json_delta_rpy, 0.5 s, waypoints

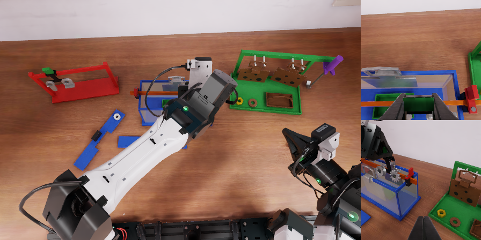R 233 -238 253, 85 48 -21, 49 -87 0, 0. L 399 -29 214, 78 -3 -62, -4 -100 0, 22. Camera 72 27 797, 35 -1 -94, -4 -100 0

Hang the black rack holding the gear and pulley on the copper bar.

{"right": {"position": {"x": 0.0, "y": 0.1, "z": -0.2}, "rotation": {"roll": 0.1, "pitch": 0.1, "yaw": 0.0}}, "left": {"position": {"x": 3.0, "y": -0.2, "z": -42.0}, "rotation": {"roll": 1.6, "pitch": 1.3, "yaw": -0.1}, "grip": 0.00}}
